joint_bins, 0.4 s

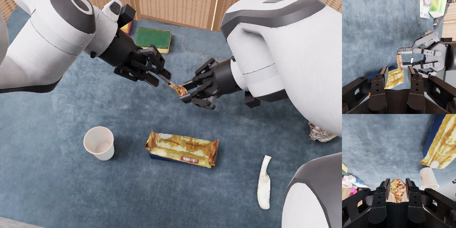R joints 13 14 -1 -129 65 128 5, 504 -12 152, -3 72 -70, -100 -4 0, 27. L joints -15 5 10 -132 -59 124 -10, 499 62 203, 0 -70 -71, 0 -71 70, 36. Camera 99 -42 823, 45 8 -89, 18 -98 0

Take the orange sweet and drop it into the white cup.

128 128 129 127 132 130 129 0 128 128 128 128 128 128 128 107
